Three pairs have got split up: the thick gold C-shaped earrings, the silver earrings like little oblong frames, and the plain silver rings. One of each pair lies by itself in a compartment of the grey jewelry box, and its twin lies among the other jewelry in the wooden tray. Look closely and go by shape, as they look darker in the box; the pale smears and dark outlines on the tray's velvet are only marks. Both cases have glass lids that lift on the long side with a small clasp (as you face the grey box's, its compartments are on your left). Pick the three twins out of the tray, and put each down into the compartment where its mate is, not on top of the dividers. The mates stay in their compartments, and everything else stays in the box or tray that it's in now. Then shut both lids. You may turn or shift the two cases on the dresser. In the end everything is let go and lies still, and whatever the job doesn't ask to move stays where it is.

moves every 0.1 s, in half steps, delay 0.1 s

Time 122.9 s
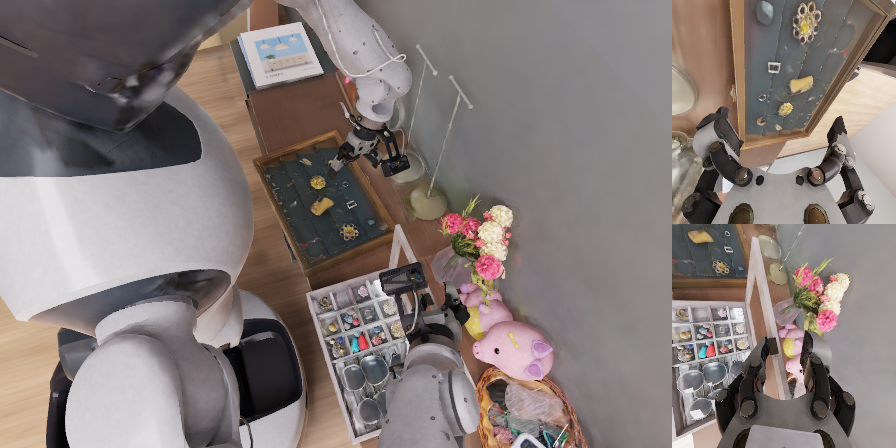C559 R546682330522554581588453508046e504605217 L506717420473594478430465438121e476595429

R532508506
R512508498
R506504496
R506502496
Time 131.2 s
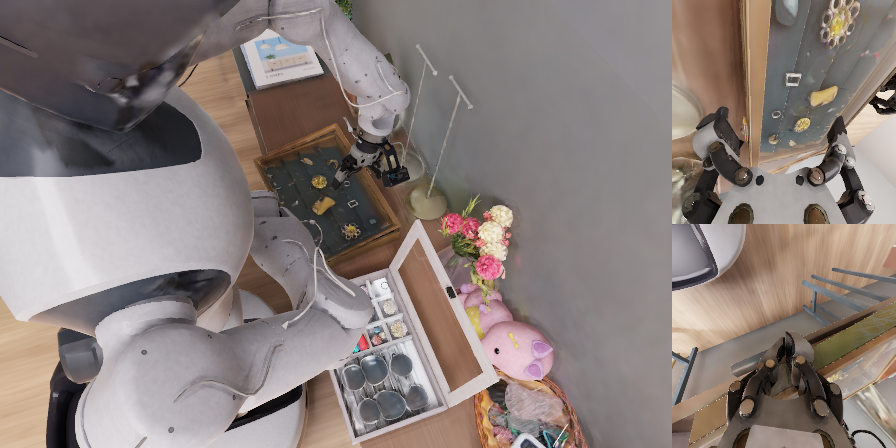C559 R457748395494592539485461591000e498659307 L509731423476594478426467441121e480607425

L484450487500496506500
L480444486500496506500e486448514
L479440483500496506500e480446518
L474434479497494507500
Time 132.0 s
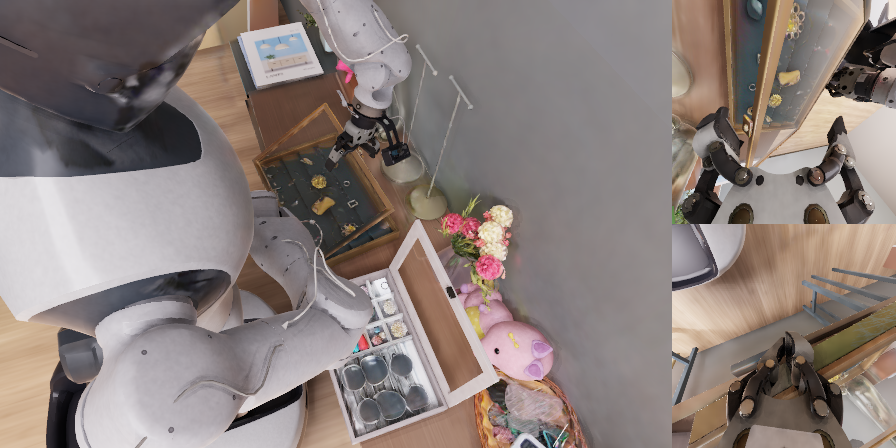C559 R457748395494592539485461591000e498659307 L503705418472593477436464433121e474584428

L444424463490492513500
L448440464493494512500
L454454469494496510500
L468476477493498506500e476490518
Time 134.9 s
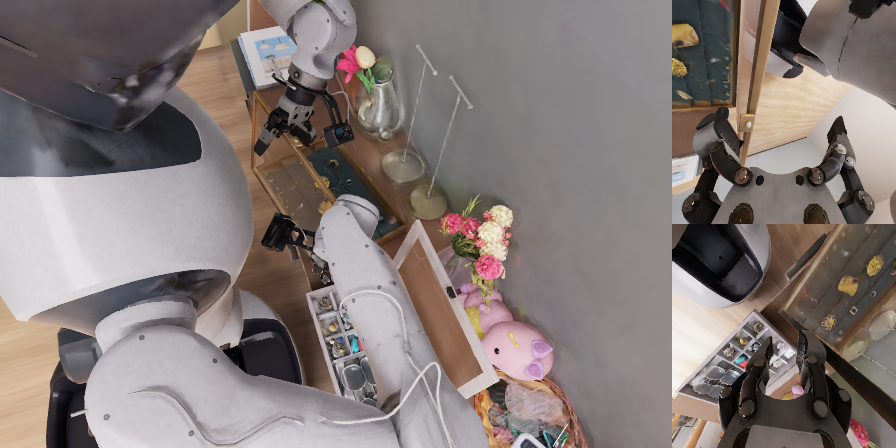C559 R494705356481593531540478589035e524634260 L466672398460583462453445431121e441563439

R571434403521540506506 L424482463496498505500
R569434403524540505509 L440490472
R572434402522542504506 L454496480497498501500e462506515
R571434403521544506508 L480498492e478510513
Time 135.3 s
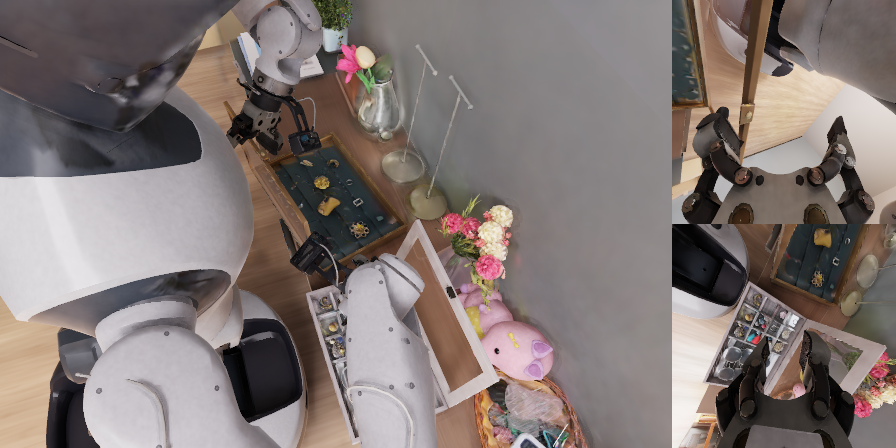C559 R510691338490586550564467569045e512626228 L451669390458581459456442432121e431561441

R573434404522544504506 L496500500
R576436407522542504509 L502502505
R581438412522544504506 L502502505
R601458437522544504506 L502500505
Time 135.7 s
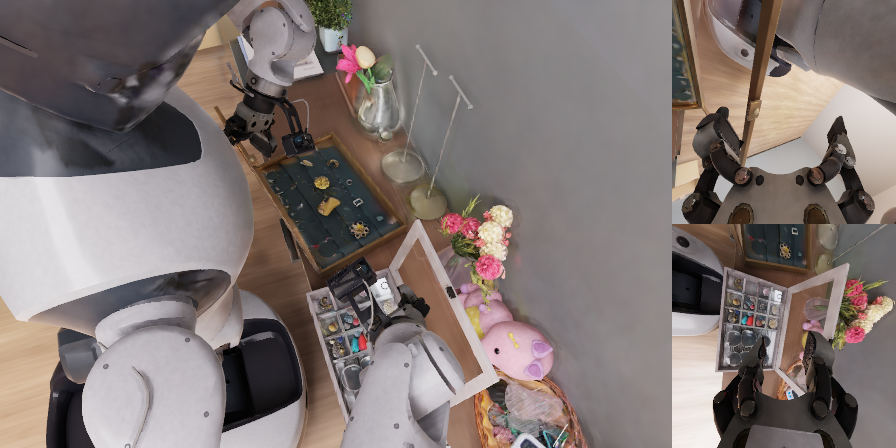C559 R526677320505576565582460541055e492617209 L450669389457580458456441432121e428562442

R617476461523540503500 L502500505
R620502501518530503500
R617522531513522505500
R567546537509512506496
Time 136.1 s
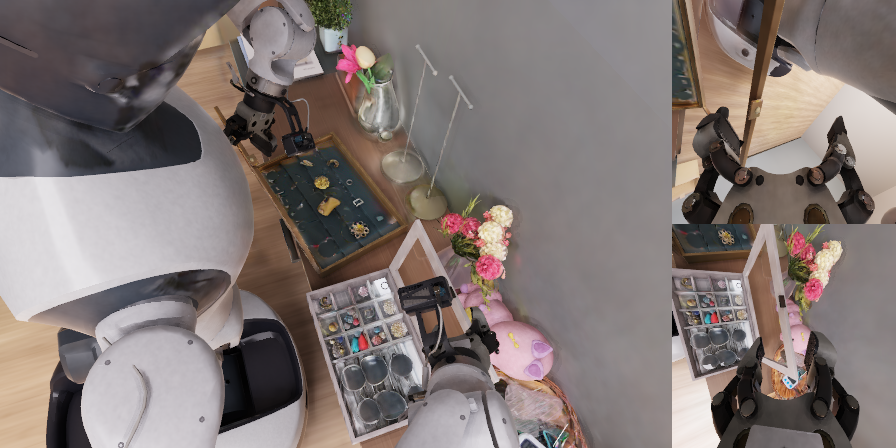C559 R553673313525567570589456511059e488616207 L450669389458580458456441432121e428562442

R524562527507504505500
R490566513504500506492
R481560505500498504494
R478536506e499518502
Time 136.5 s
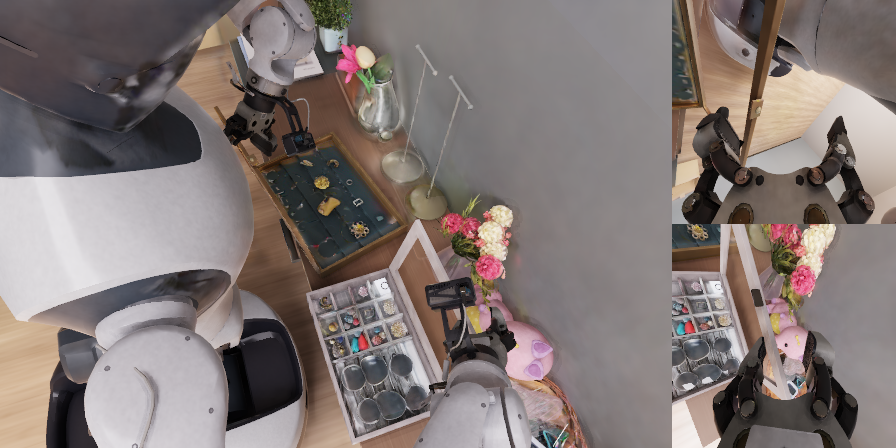C559 R560683317528564571590456505053e496620211 L450669390458580458456441432121e428562442

R484516507e497514501
R486506507
R485508505
R487504506
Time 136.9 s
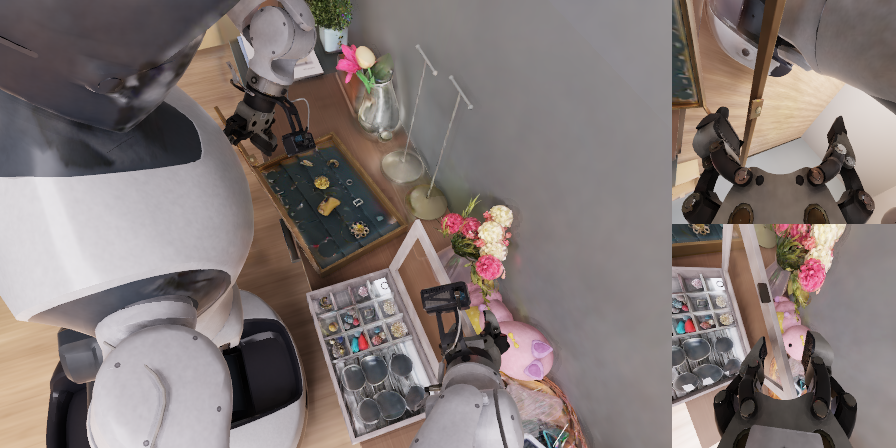C559 R559686317527565571590456505051e496622212 L450669390458580458456441432121e428562442

R487504506
R490502504
R492502503
R495502502
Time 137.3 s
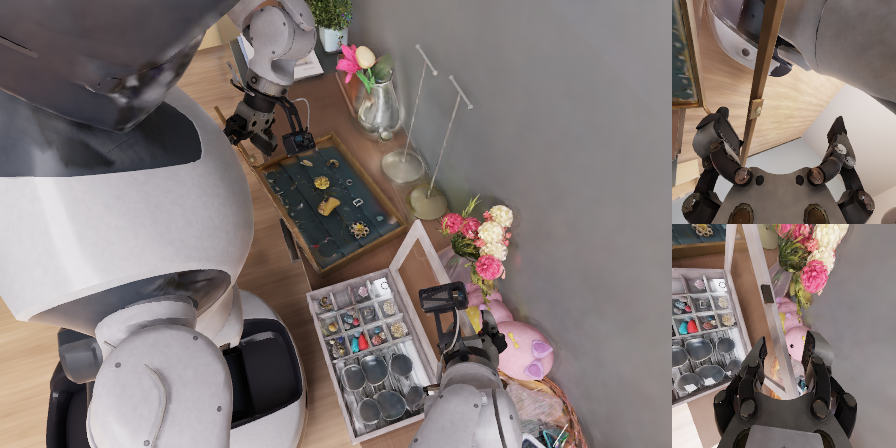C559 R558686317526565572590457506051e496622212 L450669390458580458456441432121e428562442

hold
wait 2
L526500515503500499490
L552498532505500498490
L578504553507498492478
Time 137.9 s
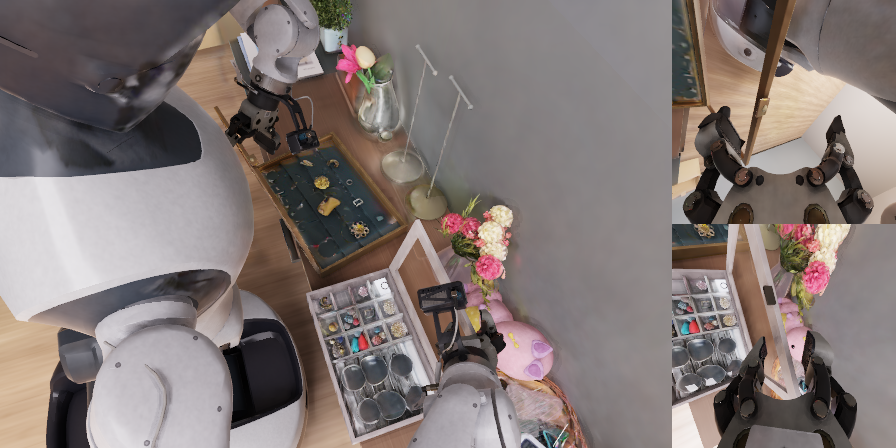C559 R558686317526565572590457506051e496622212 L453669392458581459456443431115e430562442

L591512569511498489483
L586534582517496485475
L576552584519496484483e522534520
L564566584520494482477e516540526
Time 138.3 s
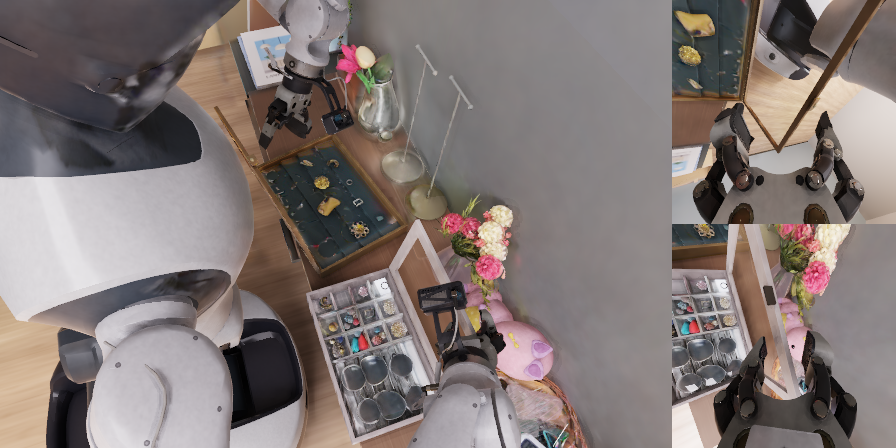C559 R558686317526565572590457506051e496622212 L471673407467588467452454425087e436564442

L555572582521492480485
L549574582521492480478
L548576584521494480485
L546582579520494482481
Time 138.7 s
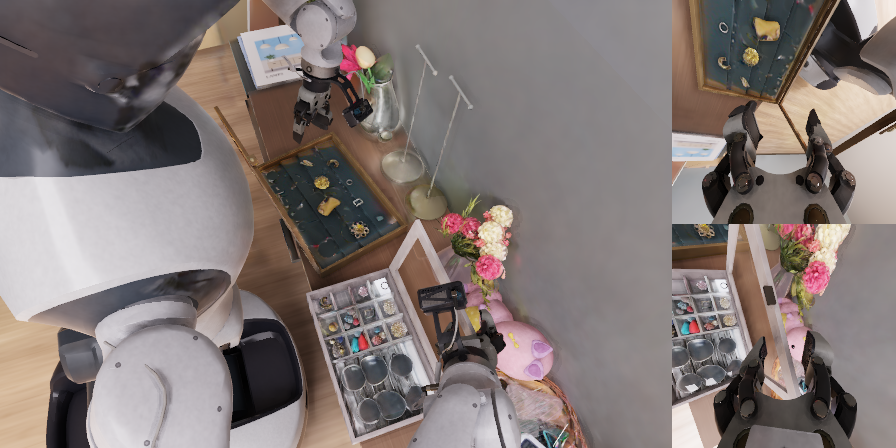C559 R558686317526565572590457506051e496622212 L483688426482597482451475417060e440572446

L542588573519494484487
L536598560516496487487e537564515
L531608547513498490493e542576513
L523618529507496492500
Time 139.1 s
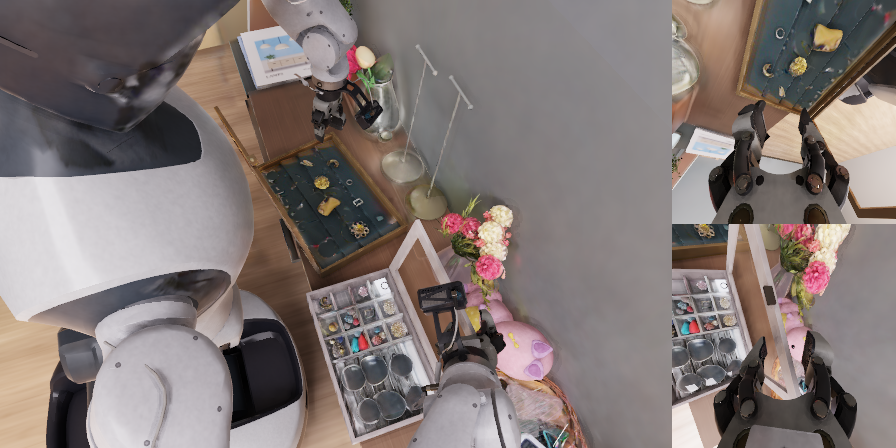C559 R558686317526565572590457506051e496622212 L493707441495600495452493413041e447582448

L516622519507498494500
L509594510
L505566504503500499500
L506532500
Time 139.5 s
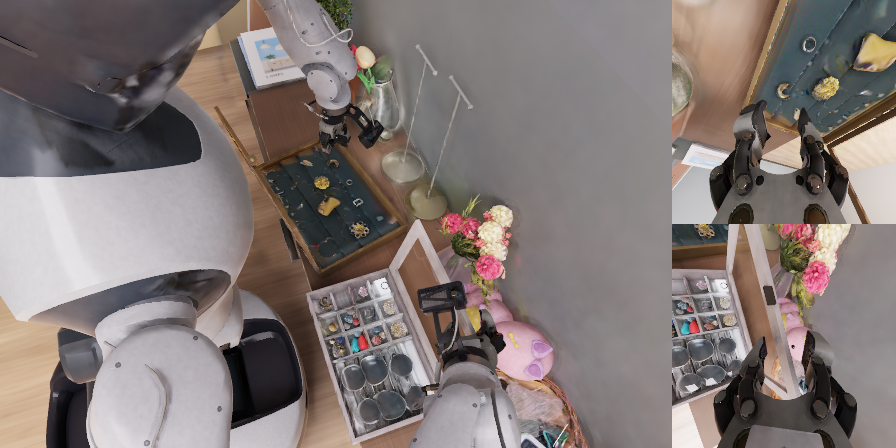C559 R558686317526565572590457506051e496622212 L496727446499600500453500412039e455596448

L500512496
L504502495
L504500495
L504500495
L504500495
L502500494
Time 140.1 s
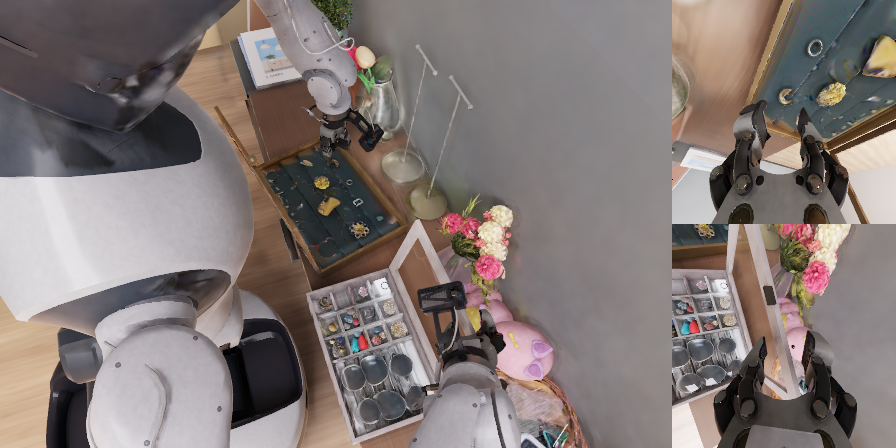C559 R558686317526565572590457506051e496622212 L496730446500600501453500411039e457598447

hold
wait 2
L500520496
L496538494
L494540498
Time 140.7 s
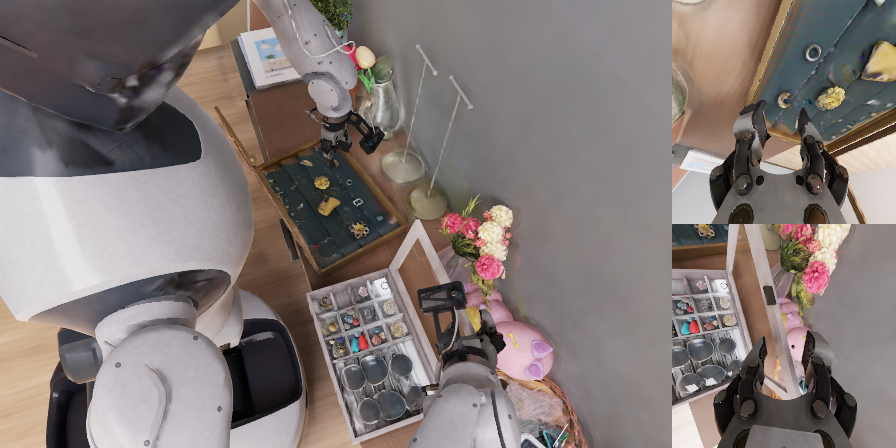C559 R558686317526565572590457506051e496622212 L497733445500600500453500412039e458600447

L496532500
L500522500
L500516500e521506485
L502508501500500500460e518498488
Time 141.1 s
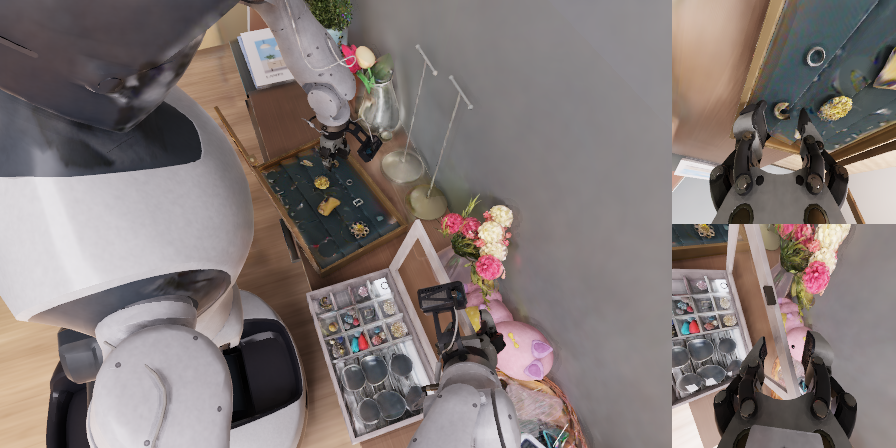C559 R558686317526565572590457506051e496622212 L496739444500600500453500412039e460604446

L498502506501502503460
L498498506500500500474
L499500504500500500478
L497500503500500500478
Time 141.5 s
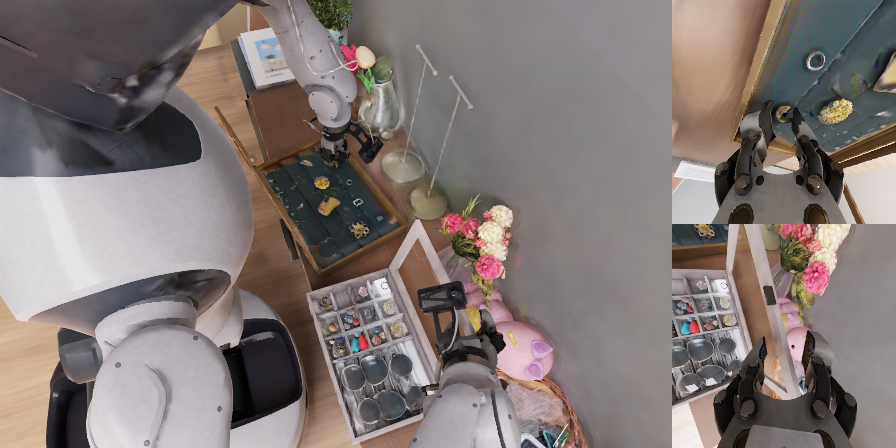C559 R558686317526565572590457506051e496622212 L496739444500600500453500412022e462604444

L499500504502500501478
L497500503
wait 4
L501472498
L502444494
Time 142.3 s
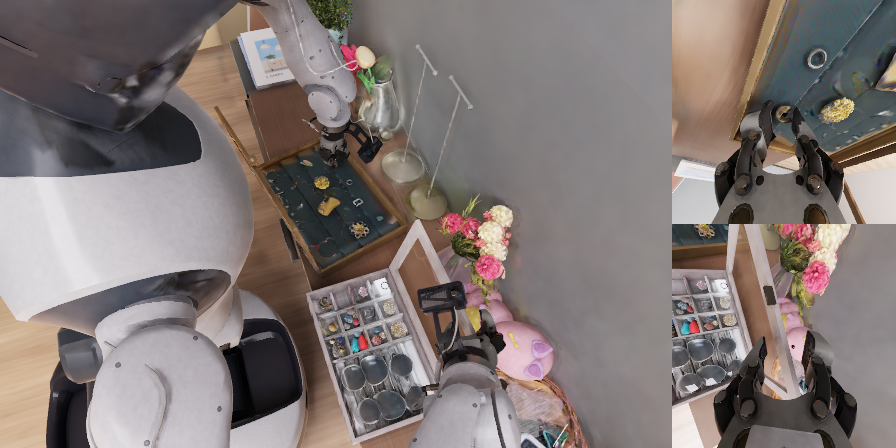C559 R558686317526565572590457506051e496622212 L496738445499600500453500412022e462603444

L513436451497516501490
L517440408496530505490
L520464379496542505490
L524482374497548503490
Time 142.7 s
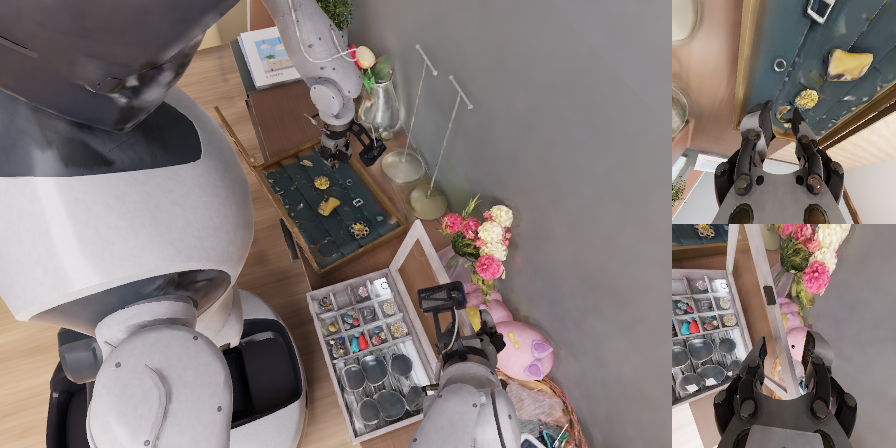C559 R558686317526565572590457506051e496622212 L497727433497600499441498420022e463595442

L520494370498548506490
L520498370499548504490
L518502367497550503490
L516502369497550503490e549516436
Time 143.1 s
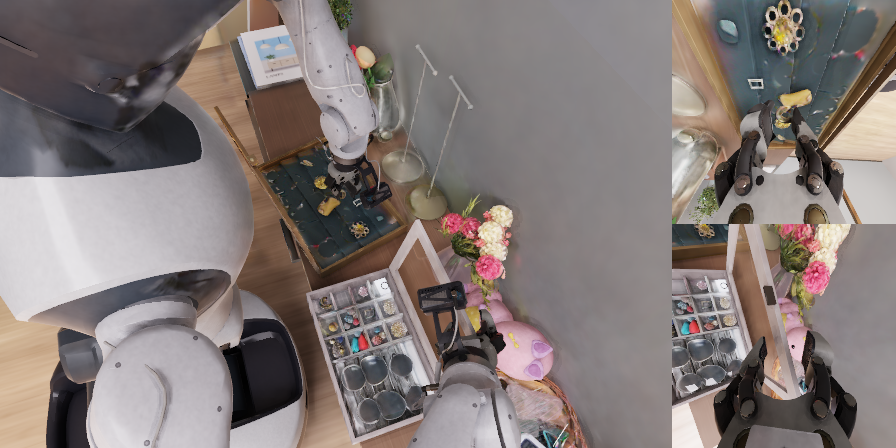C559 R558686317526565572590457506051e496622212 L502726407494600500417495445022e474593430

L518500369499550504490e547520431
L520500370496548505490
L518500367497544503490
L515500370499540504490
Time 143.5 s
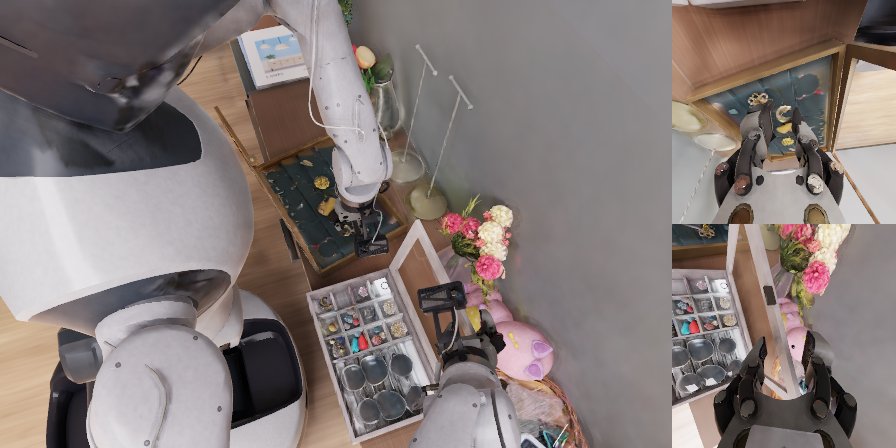C559 R558686317526565572590457506051e496622212 L505726382491600501403491477022e484597415

L501500367500526506490
L494500369501510507490
L465504376499494513490
L444506387500480515490e510528431
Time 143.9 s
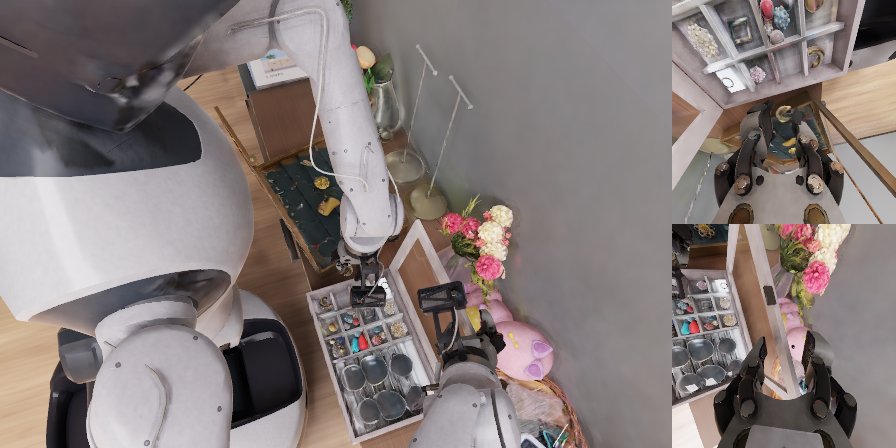C559 R558686317526565572590457506051e496622212 L504726356486599504401486490022e490602398

L441510427499486513490e506518453
L449512460497496507490
L471508486
L488504493
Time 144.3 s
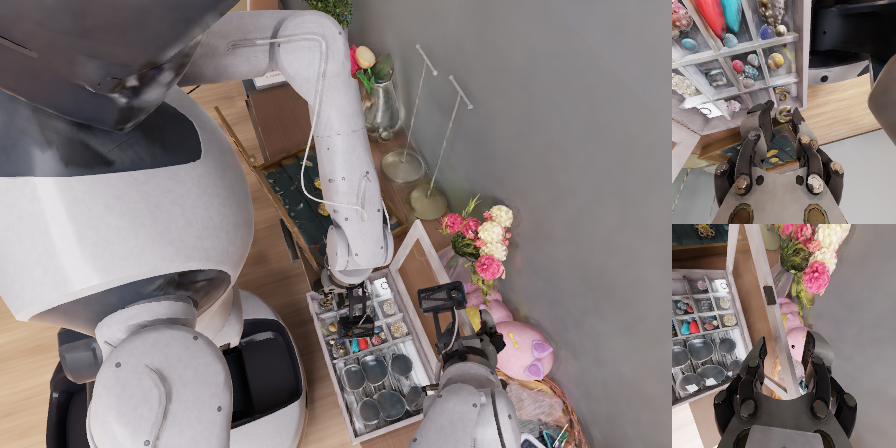C559 R558686317526565572590457506051e496622212 L494727344479598502404479481022e491605391

L500500496
L499500497
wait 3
L494518500
L488534502
L490534504
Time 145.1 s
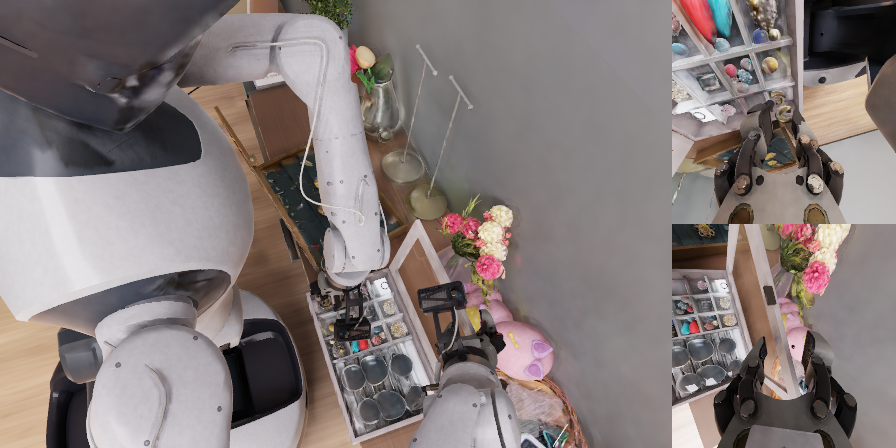C559 R558686317526565572590457506051e496622212 L493730343478598501404479481022e491607390

L494526504
L497518501
L497514501e500502483
L500506500500500500514e500496485
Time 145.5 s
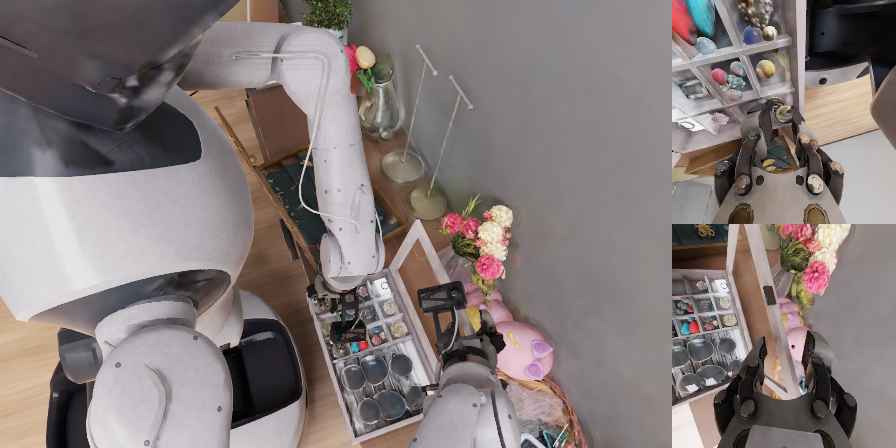C559 R558686317526565572590457506051e496622212 L491735343478597501404478481022e491611389

L503502503502502501510
L504500501500500500508
hold
hold
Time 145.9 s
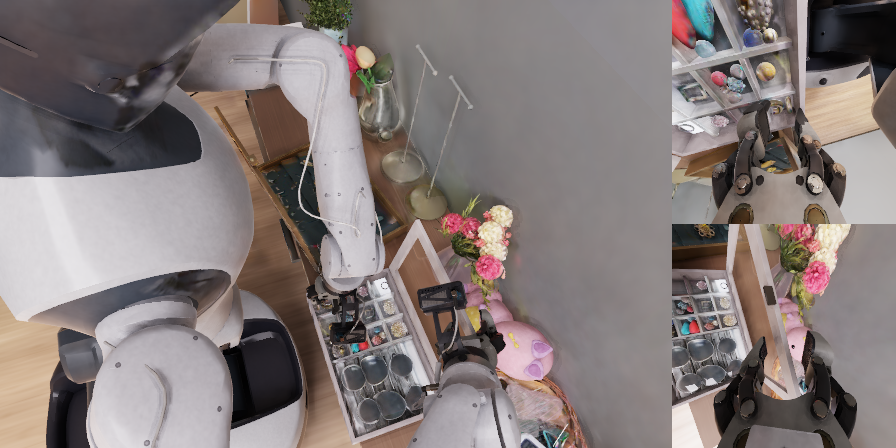C559 R558686317526565572590457506051e496622212 L491735343478597501404478482031e491610387

hold
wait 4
L510472502
L518446503
L556448522501508492500
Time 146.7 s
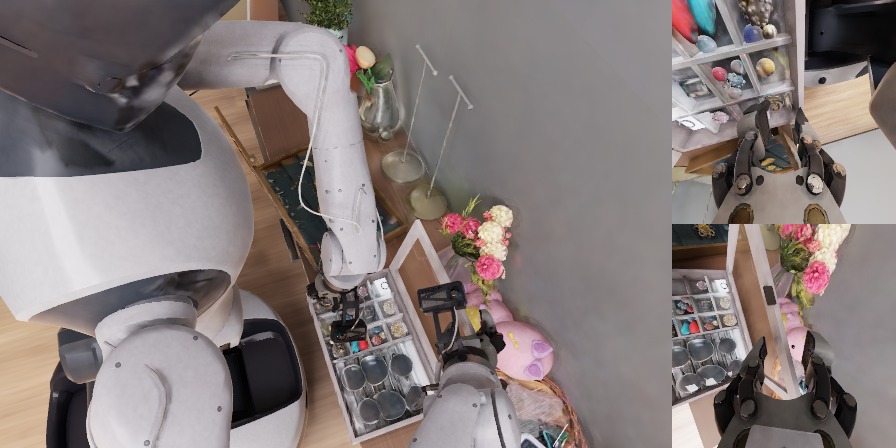C559 R558686317526565572590457506051e496622212 L492732344477597501404478481031e491608389

L584464542501514486500
L575484582500516483500
L550496612498520484500
L520500628498510488500
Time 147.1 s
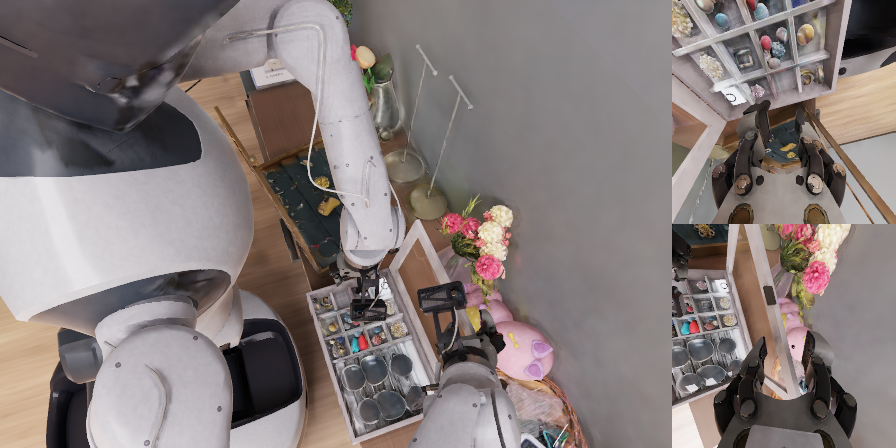C559 R558686317526565572590457506051e496622212 L506726355487599502401487492031e490600395

L507500628498500488500
L498500629497492490500
L492498628499484491500
L494498629500476494500
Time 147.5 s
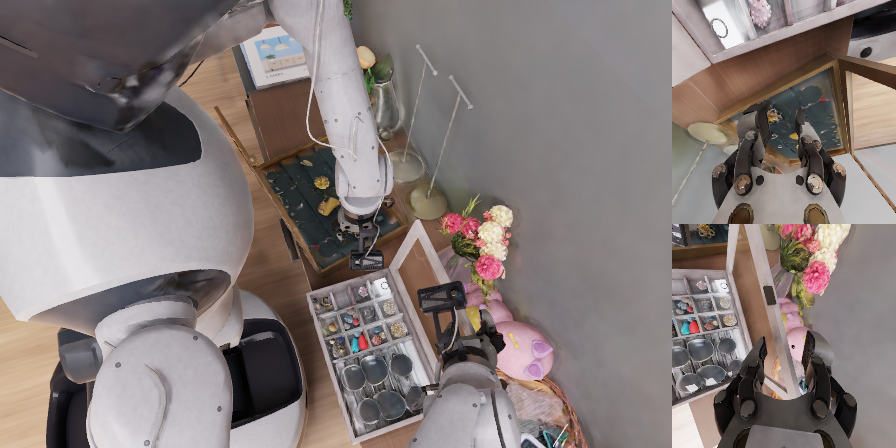C559 R558686317526565572590457506051e496622212 L507726381496600500400496491031e485594411

L495500627500472496500
L502500630501466496500e455500581
L503500628503462497500e453506576
L504510624503466499500
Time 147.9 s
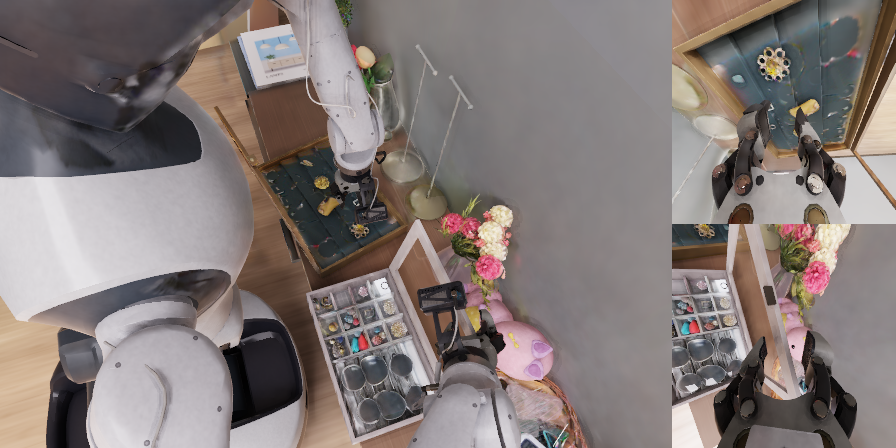C559 R558686317526565572590457506051e496622212 L507726407499600499405499470031e477592426

L499520620500472500500
L498524592501484498500
L496524563
L499514525
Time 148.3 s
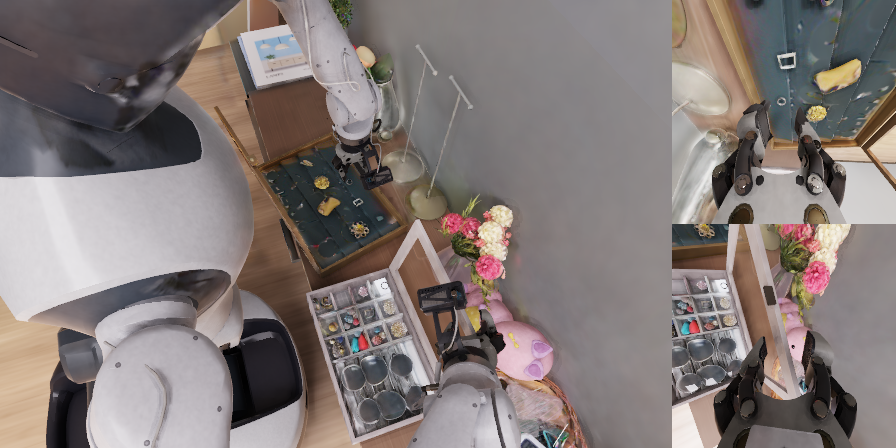C559 R558686317526565572590457506051e496622212 L507729428500600500411500455031e471596435

L500506511
hold
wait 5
L500518500
L500538500
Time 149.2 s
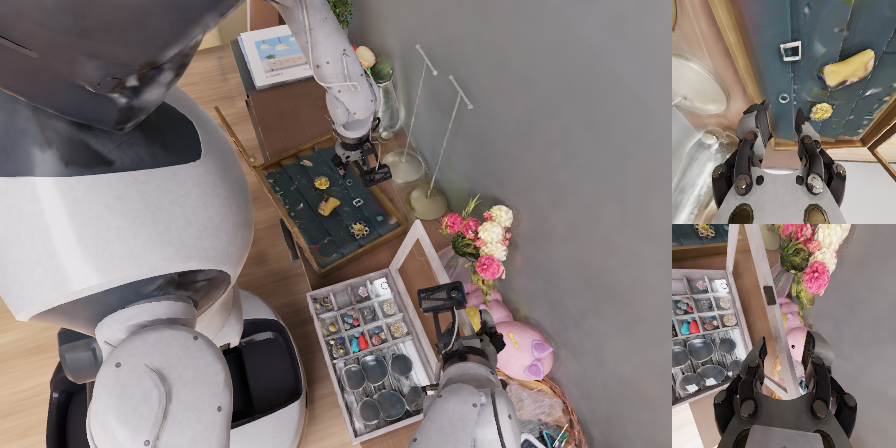C559 R558686317526565572590457506051e496622212 L507731430500600500411500455031e471598435

L498540499500500500495
L499534497500500500495
L501522498500500500491
L501516498500500500494e515510484
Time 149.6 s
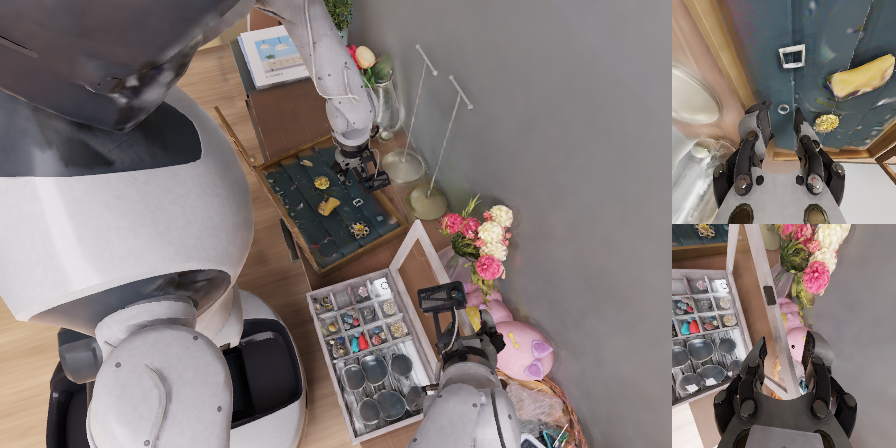C559 R558686317526565572590457506051e496622212 L507738430500600500411500455026e473603434

L503508499500500500475e512502486
L499502502502502501477
L499500502502500501487
L499500502500500500487
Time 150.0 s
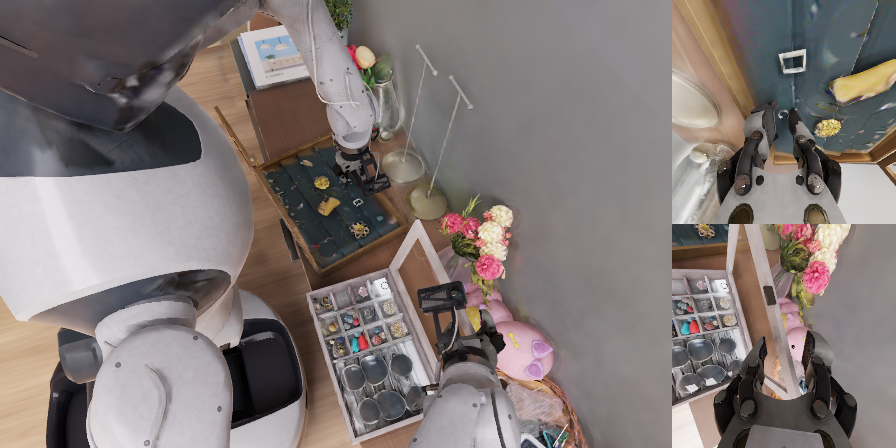C559 R558686317526565572590457506051e496622212 L507740430500600500411500455014e474603432

L499500502500500500487
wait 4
L500468496
L501436492
L512430442504504491490
L516440395506506485490
L508464355505512483490
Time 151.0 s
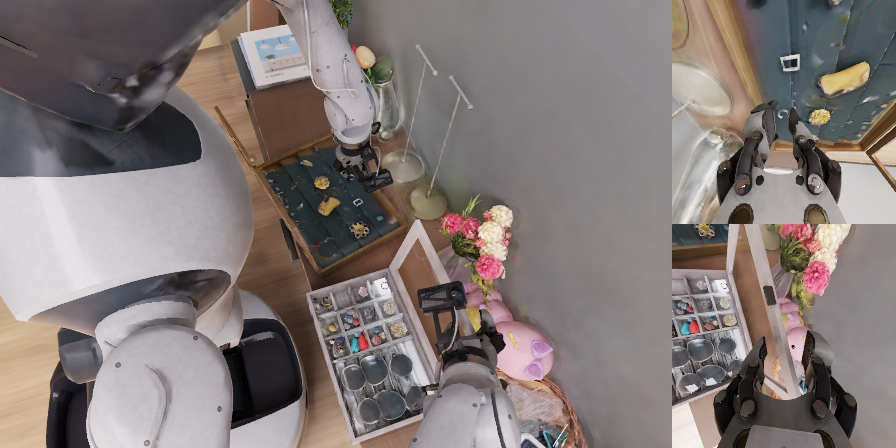C559 R558686317526565572590457506051e496622212 L508729423504600503410505456014e474595431

L507484354508516475490
L502496350507516481490e537518450
L506500350505512487490e541530441
L521500349503510488490
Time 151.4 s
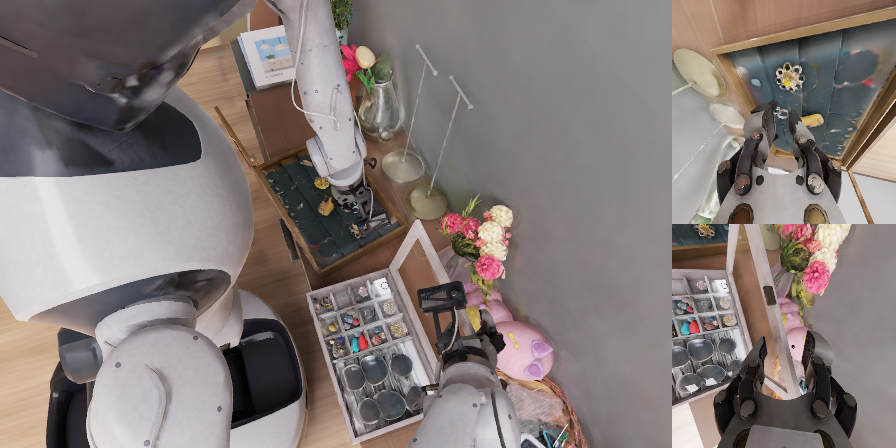C559 R558686317526565572590457506051e496622212 L511726395520598509409522464014e480594421

L523502352501508492490
L536504357500506494490
L539508358500504496490
L539512393
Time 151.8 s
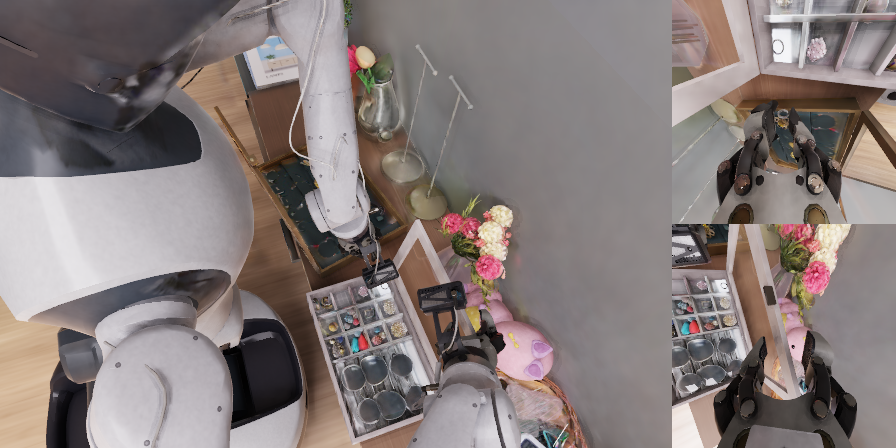C559 R558686317526565572590457506051e496622212 L517726367526596510409528469014e488600405

L530516424
L516510465e507512462
L505504483e502498479
L503500499
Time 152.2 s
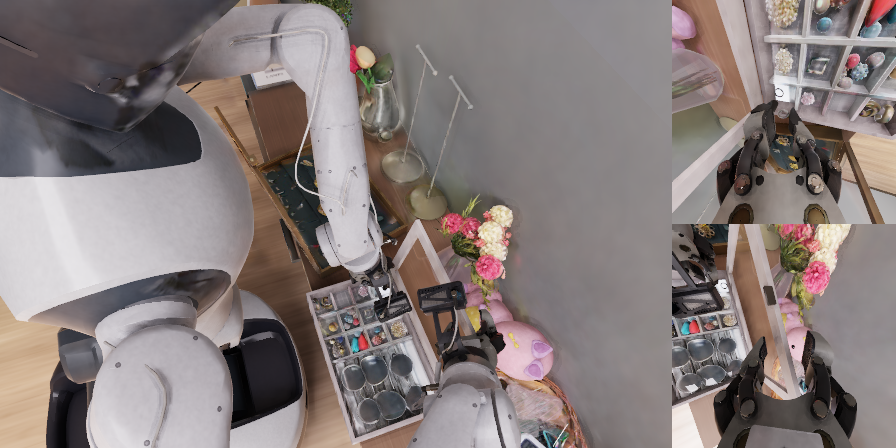C559 R558686317526565572590457506051e496622212 L522729354527596509409529469014e490605395

hold
hold
hold
L504516500
L510532502
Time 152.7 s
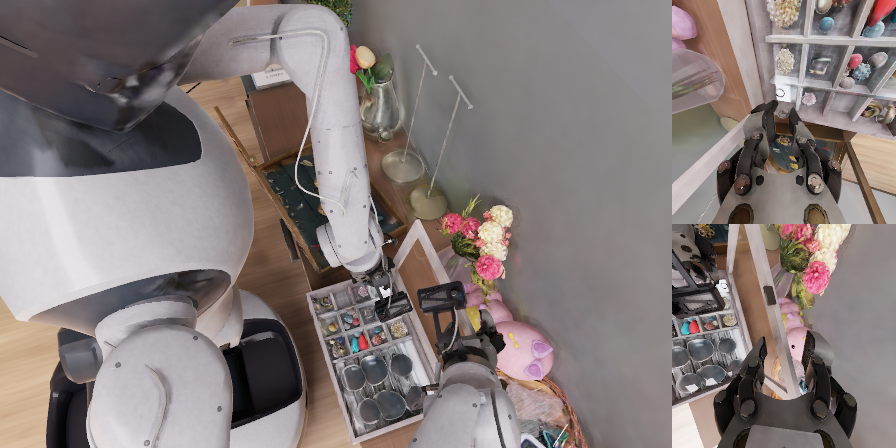C559 R558686317526565572590457506051e496622212 L523729354527596510409529469014e490606394

L509532504
L507526503
L504518500e500508483
L502512501e501502481
